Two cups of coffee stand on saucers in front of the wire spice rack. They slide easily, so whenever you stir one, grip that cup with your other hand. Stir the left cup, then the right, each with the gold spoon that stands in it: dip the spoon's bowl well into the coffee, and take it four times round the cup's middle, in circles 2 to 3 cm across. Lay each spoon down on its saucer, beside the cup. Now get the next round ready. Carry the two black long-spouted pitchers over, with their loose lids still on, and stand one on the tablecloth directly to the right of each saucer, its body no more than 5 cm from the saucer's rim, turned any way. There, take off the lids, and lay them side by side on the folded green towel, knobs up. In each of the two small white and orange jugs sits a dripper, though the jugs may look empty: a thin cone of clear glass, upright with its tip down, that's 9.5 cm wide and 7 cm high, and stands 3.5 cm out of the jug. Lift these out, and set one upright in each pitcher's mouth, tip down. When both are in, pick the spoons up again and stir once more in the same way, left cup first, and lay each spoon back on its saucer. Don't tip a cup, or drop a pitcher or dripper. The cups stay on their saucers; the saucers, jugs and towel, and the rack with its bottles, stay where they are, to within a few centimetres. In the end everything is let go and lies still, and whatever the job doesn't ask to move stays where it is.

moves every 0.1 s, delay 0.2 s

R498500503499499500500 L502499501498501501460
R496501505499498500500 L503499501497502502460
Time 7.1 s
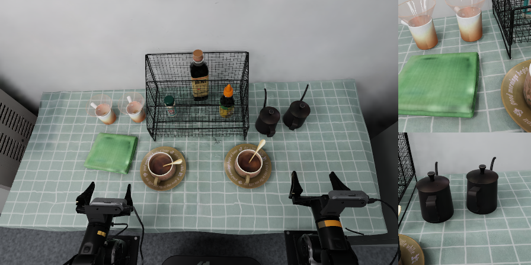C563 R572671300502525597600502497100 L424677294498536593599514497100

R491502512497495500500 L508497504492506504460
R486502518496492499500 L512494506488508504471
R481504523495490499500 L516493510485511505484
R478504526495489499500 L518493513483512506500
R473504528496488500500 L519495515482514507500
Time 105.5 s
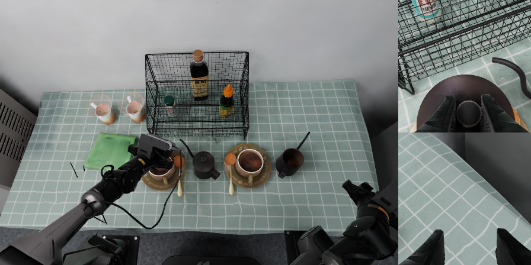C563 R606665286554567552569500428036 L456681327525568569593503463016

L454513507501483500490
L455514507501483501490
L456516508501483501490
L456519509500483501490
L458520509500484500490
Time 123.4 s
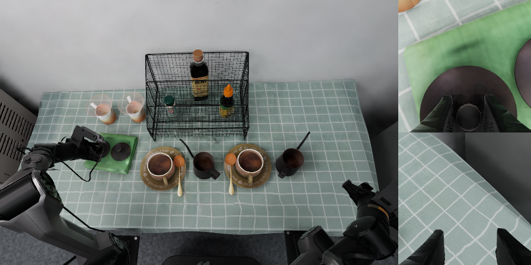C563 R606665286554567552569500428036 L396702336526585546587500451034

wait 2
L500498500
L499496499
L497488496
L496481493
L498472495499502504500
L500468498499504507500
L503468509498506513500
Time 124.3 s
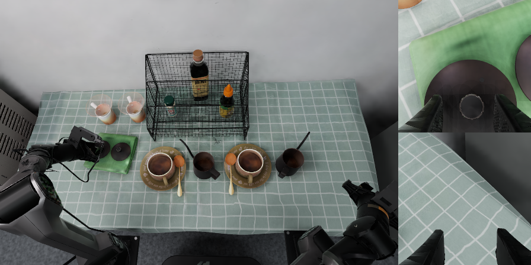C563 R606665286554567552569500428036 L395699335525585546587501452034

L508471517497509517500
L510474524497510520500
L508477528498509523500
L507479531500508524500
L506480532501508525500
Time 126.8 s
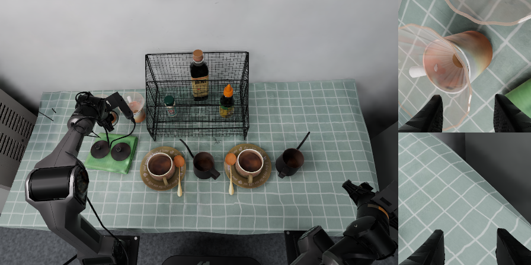C563 R606665286554567552569500428036 L402684361472587541549550429034

L499502501
L499504502
L497509506
L496513509
L495515510
L494514510
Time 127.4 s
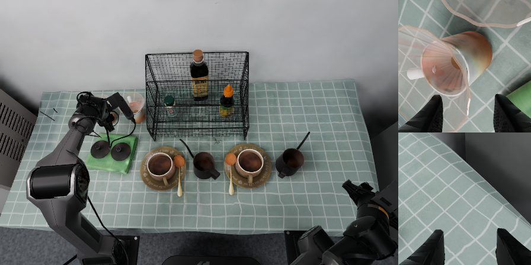C563 R606665286554567552569500428036 L402687362472587540549549428034

L495509507
L495505505
L495502503
L496500502
L496499501
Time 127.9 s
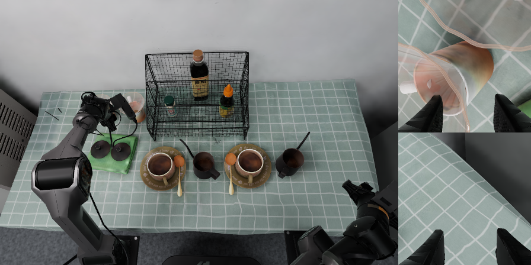C563 R606665286554567552569500428036 L402691365472587541548549427034

L496499501
L496499501
L496499500
L497500500501499499466
L498500500501500499466
L499501500501500500482
L500501499500500500495
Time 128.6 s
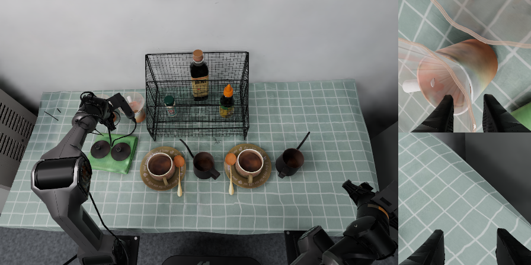C563 R606665286554567552569500428036 L401691365472587542549550429006

L501501499500500500495
L501502499500500500495
L501499499
L501497499
L500488499
L501479498
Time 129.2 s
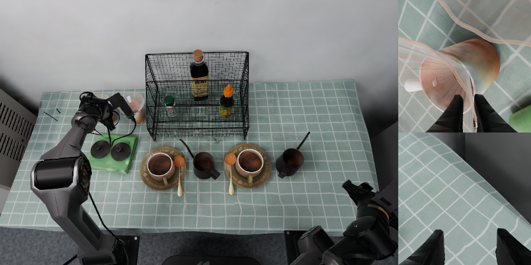C563 R606665286554567552569500428036 L401691365472586542549550429006

L500471498
L501465499
L501471500
L501478500
L501486500
L501490500
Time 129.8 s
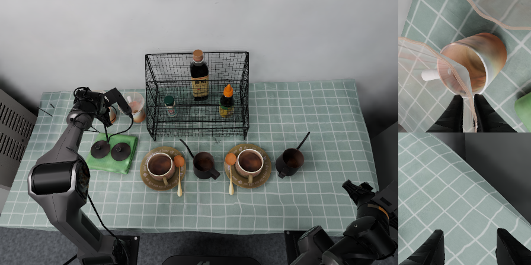C563 R606665286554567552569500428036 L400683365471587541548550428006

L501491500
L501491500
L501493500
L500495500
L500498500
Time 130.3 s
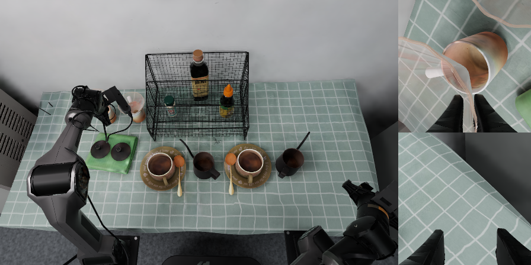C563 R606665286554567552569500428036 L401681365472586541549550428006

hold
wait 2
L504497497500501500495
L509494494500503500495
L519488487499506500495
L527486480498509500495
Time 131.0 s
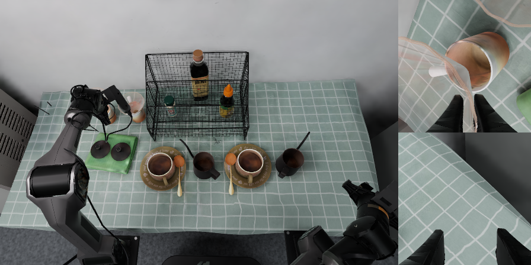C563 R606665286554567552569500428036 L401679364472586543548551429006

L527489481498509500495
L529489479498510500495
L530489477498510500495
L532489475498511500495
L534489474498512500495
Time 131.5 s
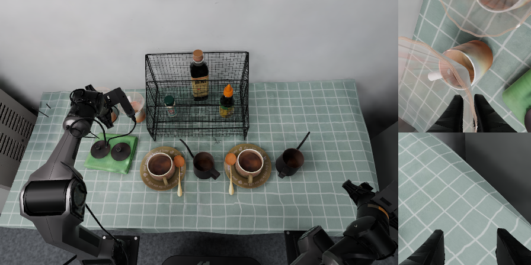C563 R606665286554567552569500428036 L411671357477586545539551423006

L535490474498512500495
L535491474498512500495
L535493473498513500495
L535495473498513500495
L535496473498513501495
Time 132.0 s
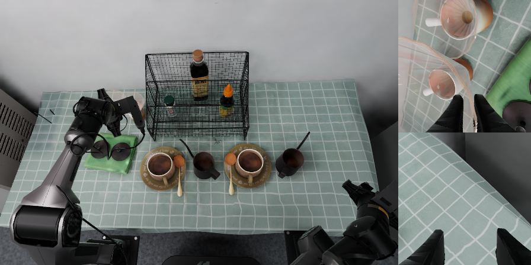C563 R606665286554567552569500428036 L425664348485586548526551418006

L536498473498514501495
L537500473498514501495
L536501474498514501495
L536505474498514500495
L537508474498515500495
